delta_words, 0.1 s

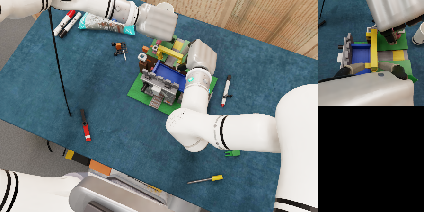R 65 576 327, -57 77 28, 44 0 90, 22, tips -4 74 124, -2 121 131, -9 86 77, -27 86 72, -46 90 69. L 7 583 412, 8 96 28, 97 0 -26, 14, tips -2 76 132, 0 116 139, 10 86 85, 28 87 81, 46 93 78. Camera 767, 0 95 30, 100 0 0

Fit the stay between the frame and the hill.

R right 0 tipaway 0 close 22t500500500i500500500m500500500 L left 1 down 7 near 1 tipaway 0 close 14t500500500l500500500
